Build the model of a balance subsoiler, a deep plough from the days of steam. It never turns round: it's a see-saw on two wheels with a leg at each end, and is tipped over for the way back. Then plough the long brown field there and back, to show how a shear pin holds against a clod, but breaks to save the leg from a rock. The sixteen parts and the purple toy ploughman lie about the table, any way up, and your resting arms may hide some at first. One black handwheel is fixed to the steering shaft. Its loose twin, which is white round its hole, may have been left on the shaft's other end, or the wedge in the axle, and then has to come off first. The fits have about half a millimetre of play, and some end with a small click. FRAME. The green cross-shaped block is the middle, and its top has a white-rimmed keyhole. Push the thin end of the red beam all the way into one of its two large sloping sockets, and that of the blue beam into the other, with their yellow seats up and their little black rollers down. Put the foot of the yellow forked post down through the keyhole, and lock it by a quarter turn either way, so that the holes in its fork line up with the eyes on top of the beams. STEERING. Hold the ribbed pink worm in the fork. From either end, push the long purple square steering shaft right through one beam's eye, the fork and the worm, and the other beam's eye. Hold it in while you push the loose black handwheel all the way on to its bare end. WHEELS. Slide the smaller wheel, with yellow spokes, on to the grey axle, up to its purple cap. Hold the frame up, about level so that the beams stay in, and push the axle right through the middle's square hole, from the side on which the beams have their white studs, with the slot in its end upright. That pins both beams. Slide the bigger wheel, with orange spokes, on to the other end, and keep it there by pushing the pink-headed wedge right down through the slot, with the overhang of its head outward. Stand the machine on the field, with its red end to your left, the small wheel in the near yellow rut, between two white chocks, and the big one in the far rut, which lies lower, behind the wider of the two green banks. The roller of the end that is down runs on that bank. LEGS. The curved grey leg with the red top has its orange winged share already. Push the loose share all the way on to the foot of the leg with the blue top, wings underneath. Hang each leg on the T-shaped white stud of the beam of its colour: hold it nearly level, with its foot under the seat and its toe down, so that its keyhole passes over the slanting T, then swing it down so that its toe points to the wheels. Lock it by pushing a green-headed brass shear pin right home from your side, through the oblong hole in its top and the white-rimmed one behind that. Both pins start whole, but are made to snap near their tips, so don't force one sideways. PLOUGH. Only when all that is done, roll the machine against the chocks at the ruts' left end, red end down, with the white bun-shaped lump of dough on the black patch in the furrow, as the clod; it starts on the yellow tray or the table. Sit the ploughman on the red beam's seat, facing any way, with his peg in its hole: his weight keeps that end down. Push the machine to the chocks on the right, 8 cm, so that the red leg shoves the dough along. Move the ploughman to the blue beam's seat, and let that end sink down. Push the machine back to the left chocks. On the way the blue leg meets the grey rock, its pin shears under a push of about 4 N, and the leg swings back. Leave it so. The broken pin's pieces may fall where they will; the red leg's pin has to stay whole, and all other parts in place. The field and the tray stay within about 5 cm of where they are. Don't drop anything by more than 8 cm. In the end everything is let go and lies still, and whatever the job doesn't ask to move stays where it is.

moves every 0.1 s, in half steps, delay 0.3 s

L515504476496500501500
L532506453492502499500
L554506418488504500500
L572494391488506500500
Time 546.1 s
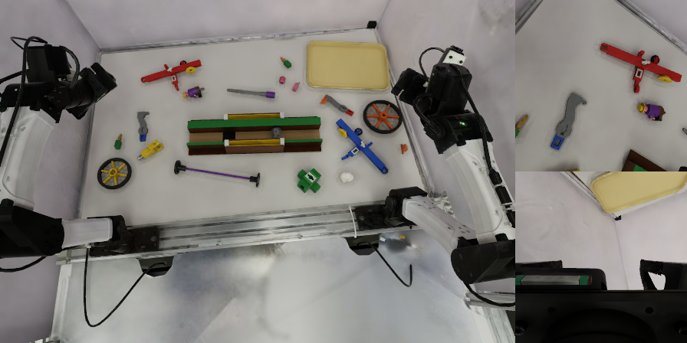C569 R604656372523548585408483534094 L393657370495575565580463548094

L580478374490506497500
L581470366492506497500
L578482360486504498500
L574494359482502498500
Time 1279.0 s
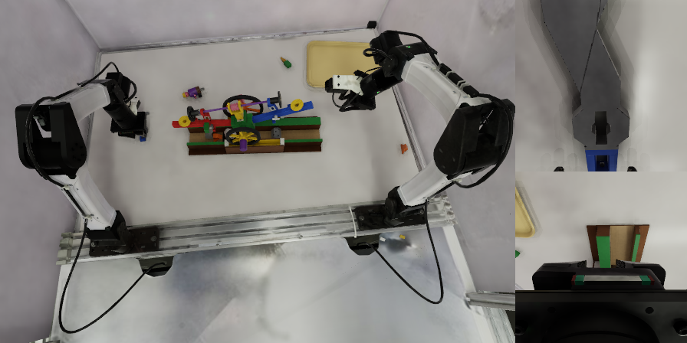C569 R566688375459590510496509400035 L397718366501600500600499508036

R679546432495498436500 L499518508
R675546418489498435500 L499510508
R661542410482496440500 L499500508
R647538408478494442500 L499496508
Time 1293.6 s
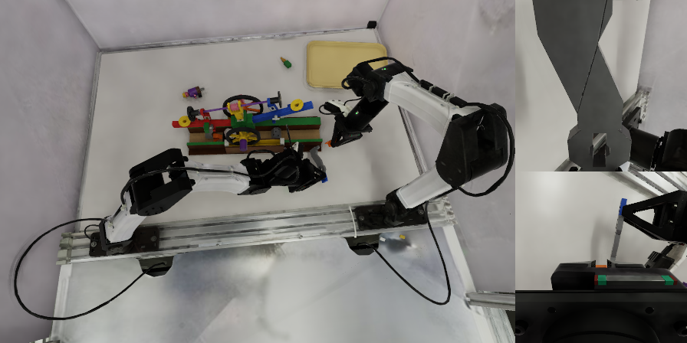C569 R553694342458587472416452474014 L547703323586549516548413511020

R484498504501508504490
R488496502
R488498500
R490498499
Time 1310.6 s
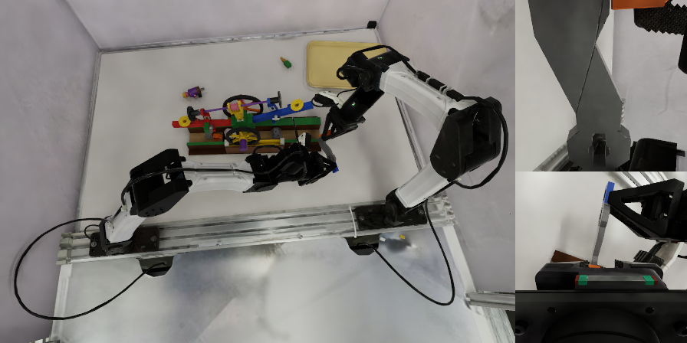C569 R547686347453584472433445449032 L552692328587542526543410502020

R473502588597416515500 L399408560626492534490
R472542578583434505500 L385406578628484539490
R473568558558462496500 L377420579626478550490
R476576546537484493500 L373436578623474556490
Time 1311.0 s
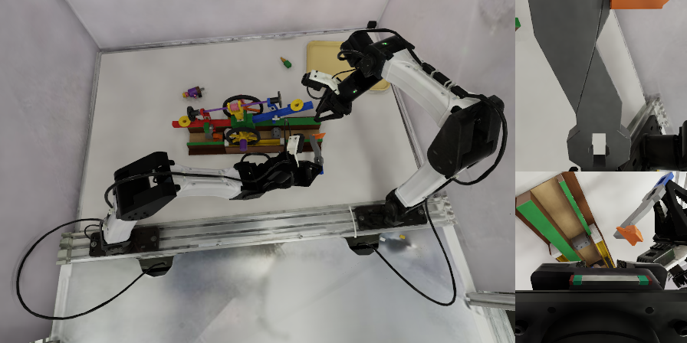C569 R538676360441579485482469407037 L541692327582543538556426462020

R496542545527502494500 L378472585616472569490
R511506555526512497500 L385500594611468576490
R520494556524514497500 L415490590603464579490
R521494554522514495500 L440474579599462580490
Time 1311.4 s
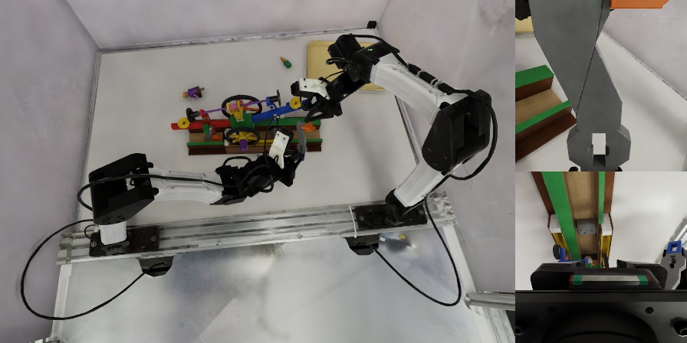C569 R530683363439578485508488401037 L525685336571531563570478432020

R521496554522514495500 L456476560589458589490
R523496553522514495500 L461470552581452594490
R523496553522514495500 L457464542572448599490
R521496554522514495500 L453470528562444603490
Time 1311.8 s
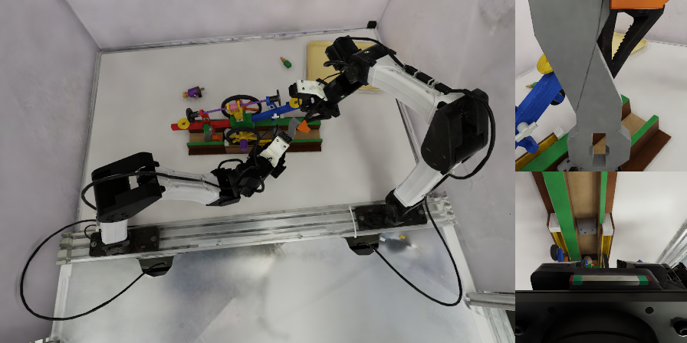C569 R530682363439578486508489401037 L517684346556520581575529441020

R519496548522512495500 L448482517549440608490
R518496542520510495500 L445492513539438610490
R515498534517508494500 L443510508526444601490
R511502525511508494500 L440526506514450593490
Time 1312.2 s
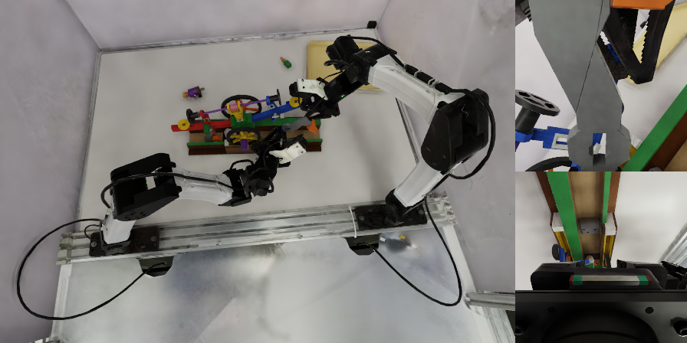C569 R530682364438578488507490401037 L515680352532508594559576473020

R510506513505506493500 L447526513507462568490
R508508503501504496500 L460520521502472546490
R506508497 L472510518501480526490
R505508495 L480504513500486514490
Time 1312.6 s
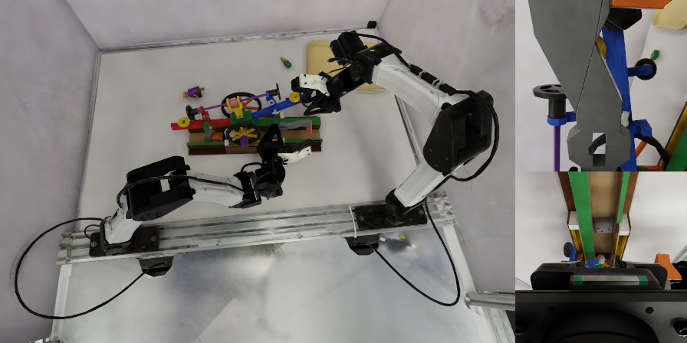C569 R532681369438579496504499400037 L509680354509503600521598496020

R503508494494502499500 L479508511499488508490
R503510492494500499500 L479512509499490506490
R503508492 L481512509499490504490
R501506492 L481512509499490504490
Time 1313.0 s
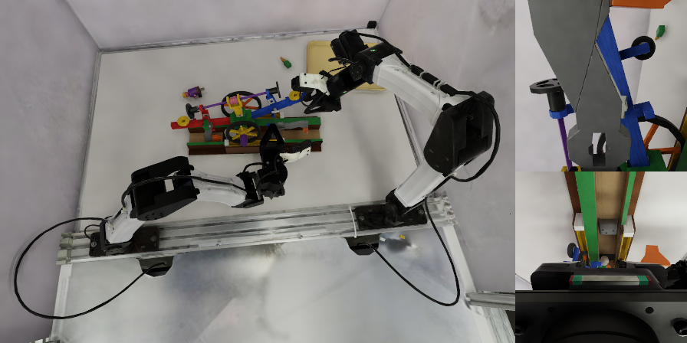C569 R532681370439579499503501400037 L508680355503502600508600498020

R501504494 L483512508498492502490
R499504494 L487512506498494502490
R499504494 L492510503
R499504494 L498508498
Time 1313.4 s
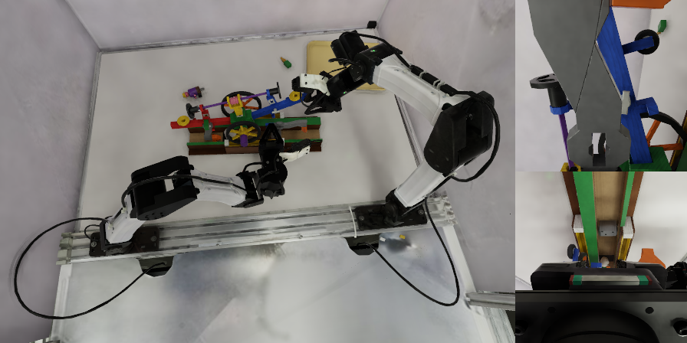C569 R532681370439580499503500400037 L507680355500502600507600498020

R499502496 L500508498
R499502496 L500506498
L502504498
hold
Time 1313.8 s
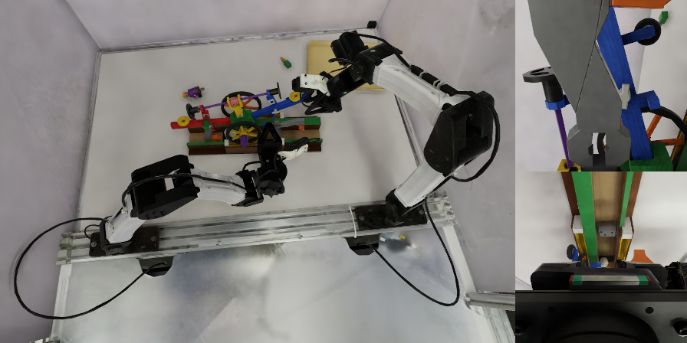C569 R533681370440580498503499400037 L505681356498502600506600498020

hold
hold
hold
R496500497502498500495
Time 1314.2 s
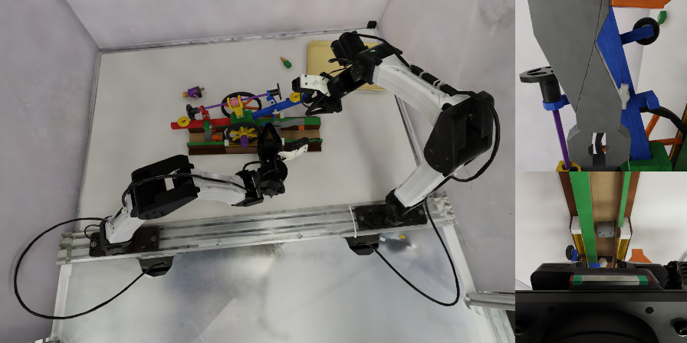C569 R533682369440580497503499400037 L505681356498502600506600498020

R495500493502498500495
R497502490502498500492
R496502488504498499495
R497498490504498501492
R497494492506498501495
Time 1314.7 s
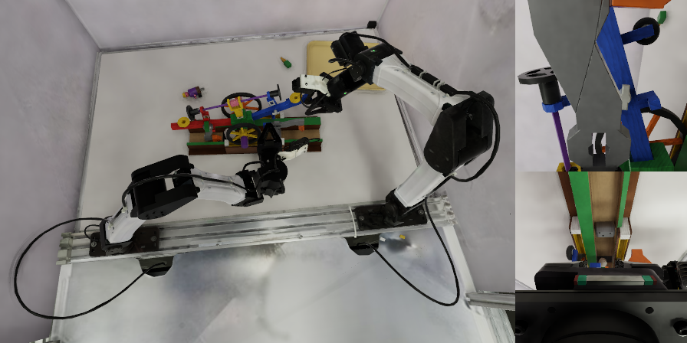C569 R533682369440580497503498400032 L505681356498502600506600498020

R496488497508500503492
R496486497508500503495
R493486495508500503491
R495488493506500503494
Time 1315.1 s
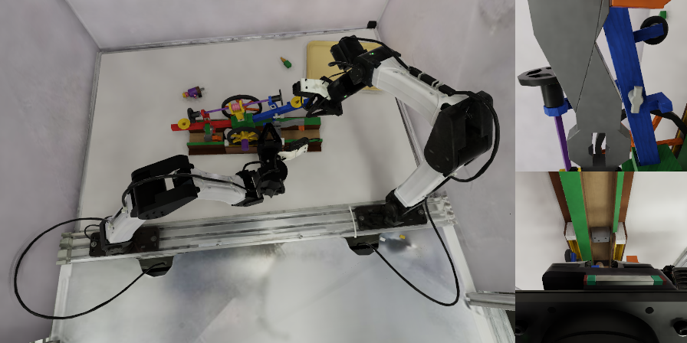C569 R534684367441581495503496400023 L505681356498502600506600498020

R496488488506500501492
R496488486506498501495
R498488488504500501494
R499488490
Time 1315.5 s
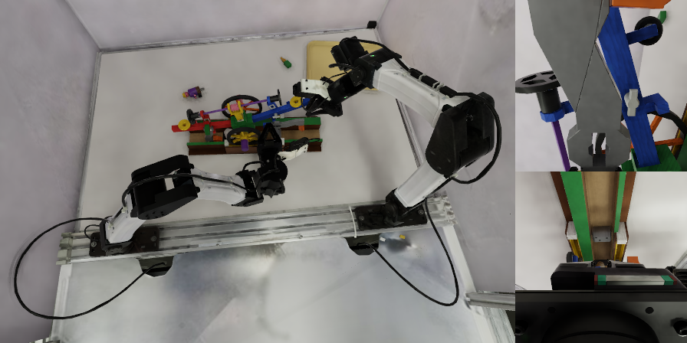C569 R534685367440580496502497400013 L505681356498502600506600498020

R499488490
R497488490
R497486492
R497486492
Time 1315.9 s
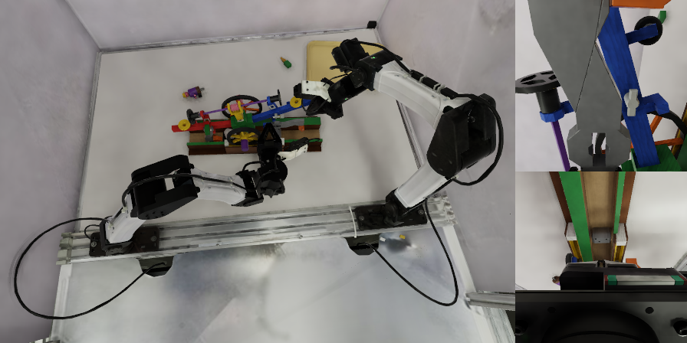C569 R534685367440580497502498400004 L505681356498502600506600498020

R497486492
R497486492
R497492492
R495498495
R495504495
R496504497
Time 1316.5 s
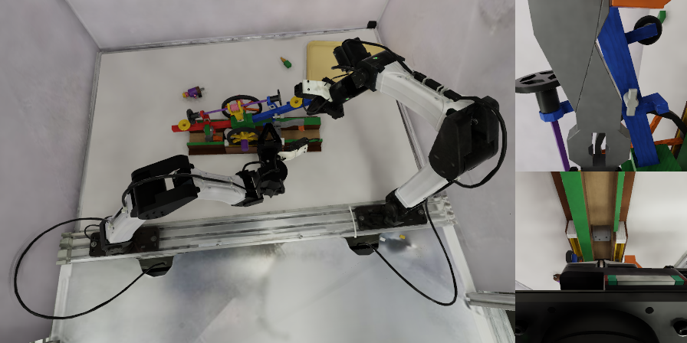C569 R534683367439580499502500400004 L505681356498502600506600498020

R498504498
hold
hold
hold
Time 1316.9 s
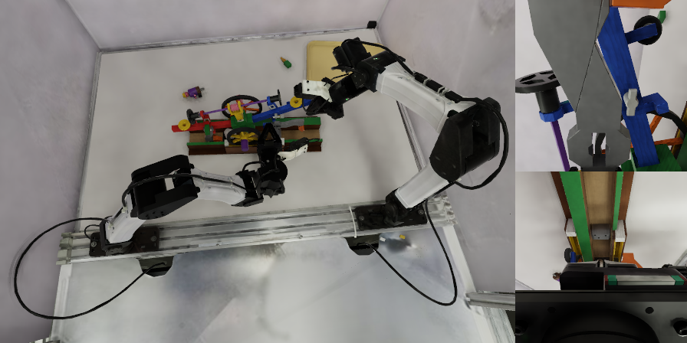C569 R534683366440580499502500400004 L505681356498502600506600498020

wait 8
R514472502500498502500
R531440504503498506500
R543428506501498506506
R548422510503498506506
R541432519501492506524
R528442527499484508520
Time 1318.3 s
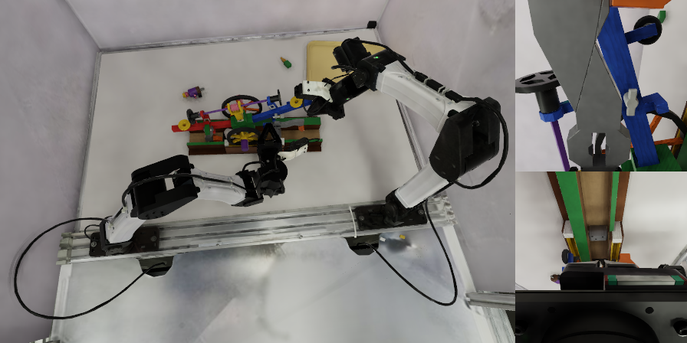C569 R536680366441580497502498400005 L505681356498502600506600498020

R503462540501476510528
R484488545501472510515
R481518521497480504510
R482524502496490503500
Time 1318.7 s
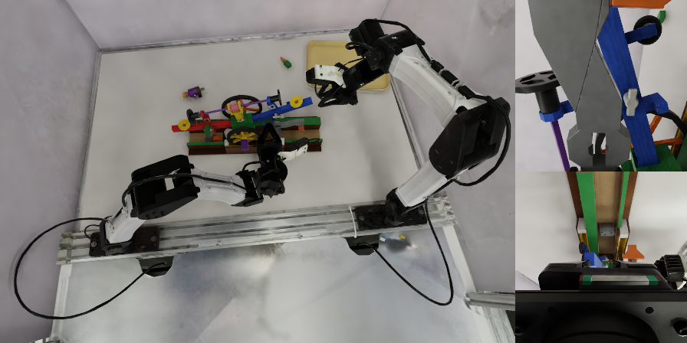C569 R541673371440580498503500400031 L505681356498502600506600498020

R486522488496496503500
R488514485
R485512490
R486506498
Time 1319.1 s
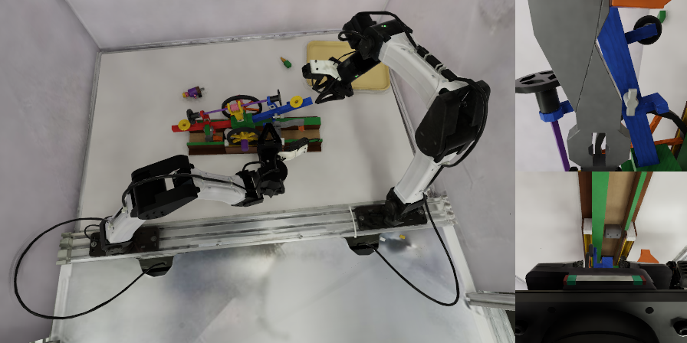C569 R539678376441580491511497401043 L505681356498502600506600498020

R484506498
R484506498
R484506498
R488500500
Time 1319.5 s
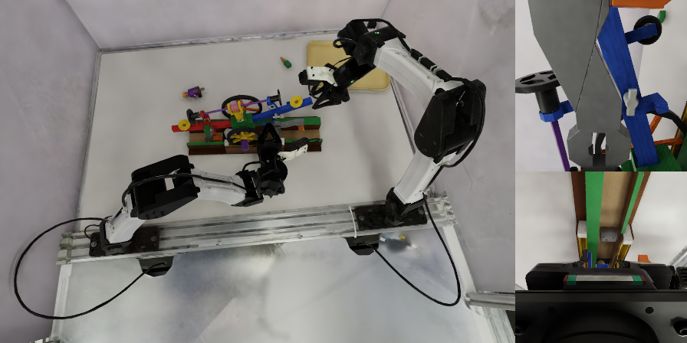C569 R537681374441580490512496401043 L505681356498502600506600498020

R486498500
R486498500504502503500
R486498500504502503500
R492498499
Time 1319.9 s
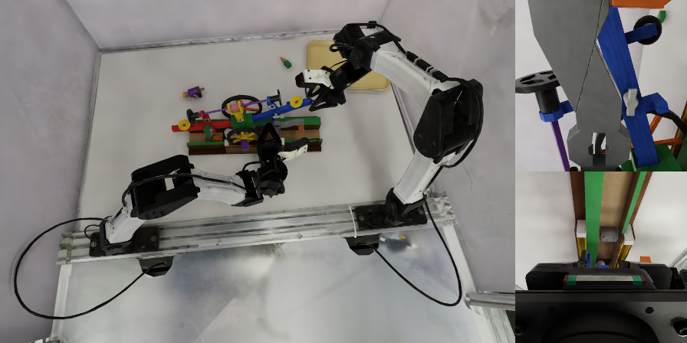C569 R535682374440580490512497401043 L505681356498502600506600498020

R496492503
R500490502
R502490502
R502488500
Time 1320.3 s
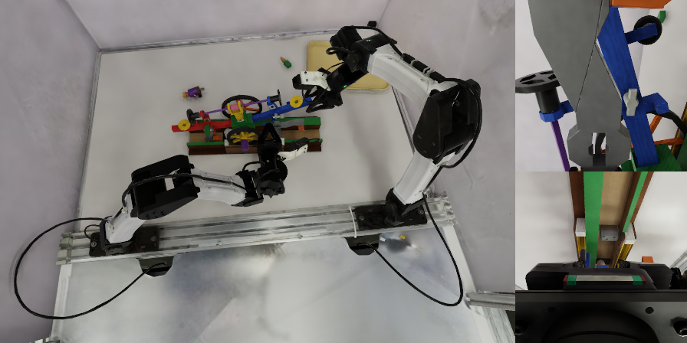C569 R533684374440579491512498401043 L505681356498502600506600498020

R502488500
R502488500
R502488500
R502492500
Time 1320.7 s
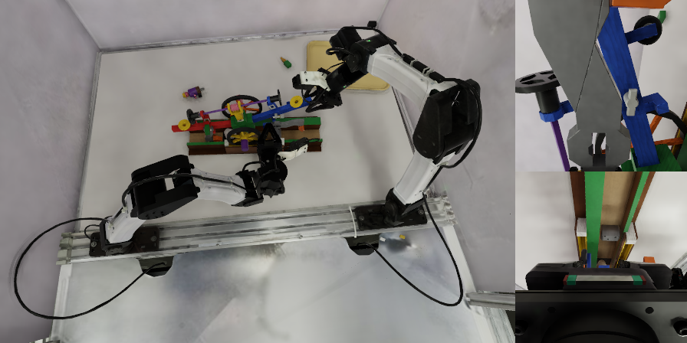C569 R533684374440579491512498401043 L505681356498502600506600498020

R500496502
hold
hold
hold
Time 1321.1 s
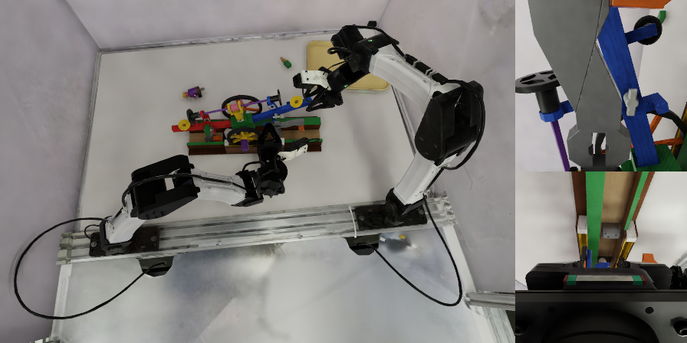C569 R533682374439579492511499401043 L505681356498502600506600498020

R500502502498500500492
R500502502498500500492
R500502502500500500484
R500502502500500500484
R500502502500500500484
R500502500498500500485
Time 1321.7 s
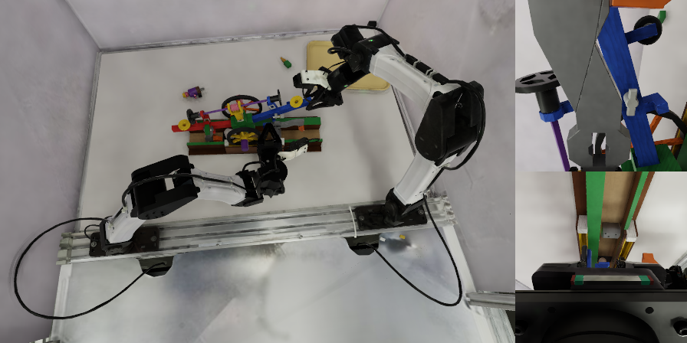C569 R533682374439579492511499401034 L505681356498502600506600498020

R500502500500500500487
R500502500500500500490
R500502502500500500490
R500500500500500500494
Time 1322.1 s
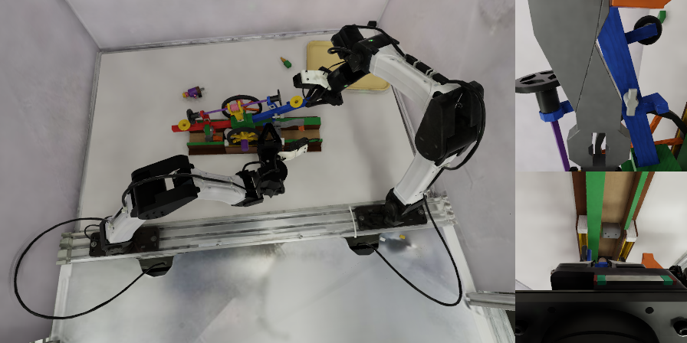C569 R533682374439579492511499401014 L505681356498502600506600498020

R500502500500500500494
R500492498502502502494
R501484494504504501490
R503486490504506501490
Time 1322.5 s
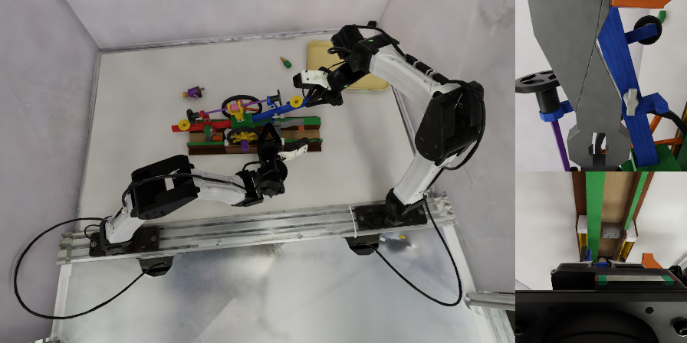C569 R533682374439579492511499401013 L505681356498502600506600498020

R502486486504508501490
R502486486504510501490
R498486486504510503490
R494492489502508502490
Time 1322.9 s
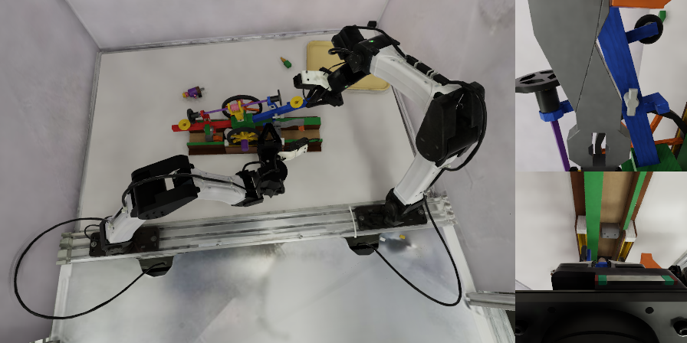C569 R534682373439579493510499401013 L505681356498502600506600498020

R493498491502508502490
R493502493500506500490
R493502495
R496500499
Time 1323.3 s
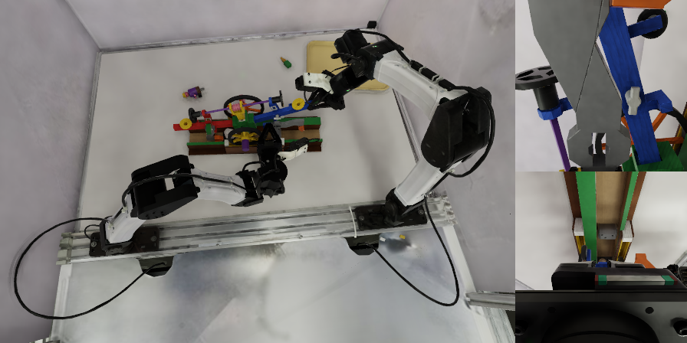C569 R535682371439579495506498400013 L505681356498502600506600498020

R496500499
hold
hold
hold
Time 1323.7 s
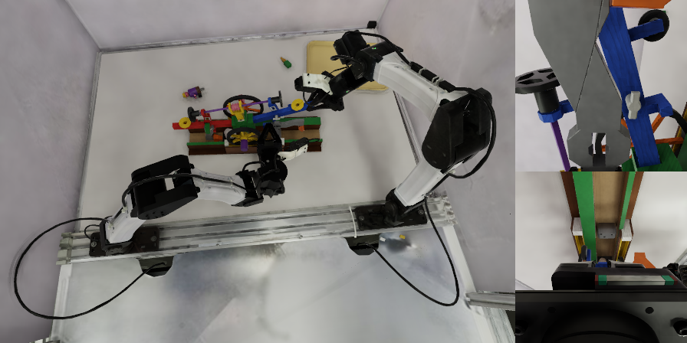C569 R534682371439579495505498400013 L505681356498502600506600498020

hold
hold
hold
R504498501
hold
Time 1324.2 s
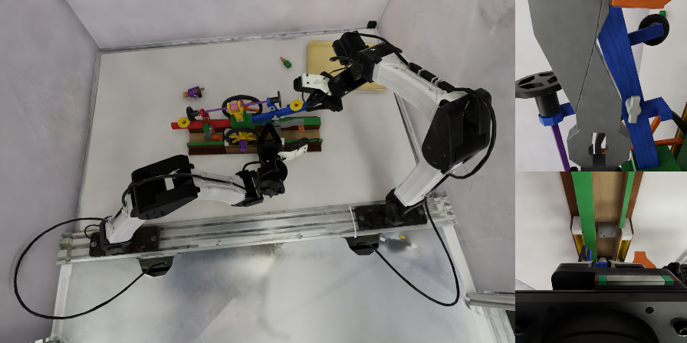C569 R533683370438578496504498400013 L505681356498502600506600498020

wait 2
L501518508500498502490
L502534516499498504490
L502540530
L502532542499498504490
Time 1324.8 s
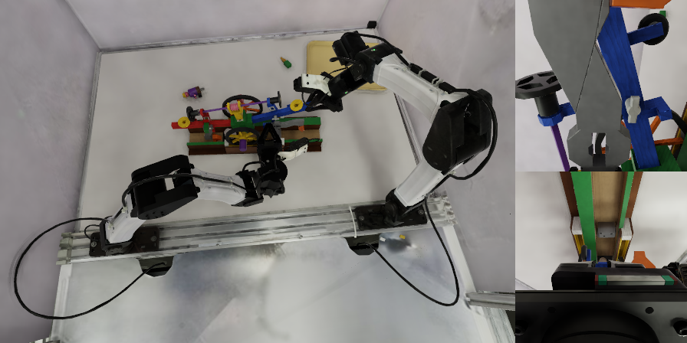C569 R533682370438579496504498400013 L505682356498502600506600498020

L501506540
L506486529503498494490
L510478515503500494490
L513478506503502494490
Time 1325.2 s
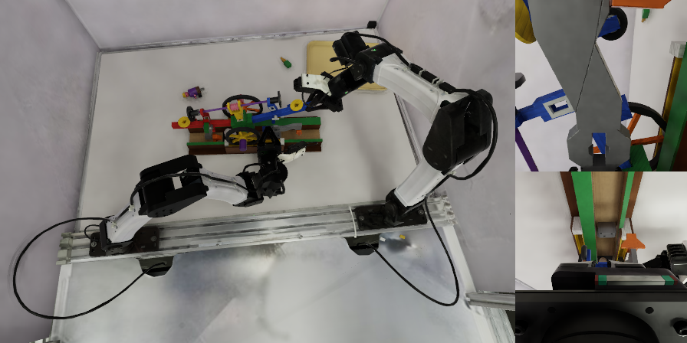C569 R533682370439579496504498400013 L505690359497504600501600496020

L511482507
L511484505
L509484505
L504490503
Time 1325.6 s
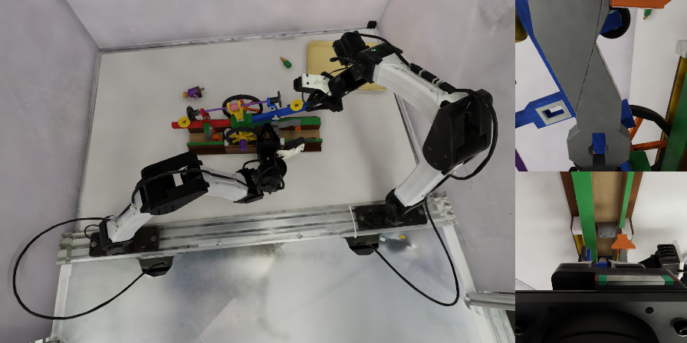C569 R533682370439579496504498400013 L504689361496504600501600496020

L500496502
hold
hold
hold
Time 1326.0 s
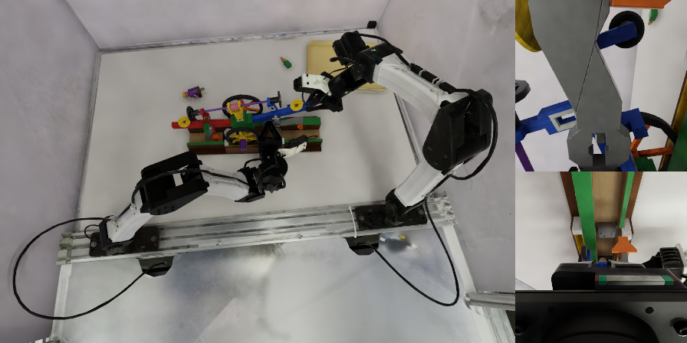C569 R533682370439579496504498400013 L506687361497503600504600497020

hold
L499502504
L497502506
L497502510
L497502510
L499502506
L501502504
hold
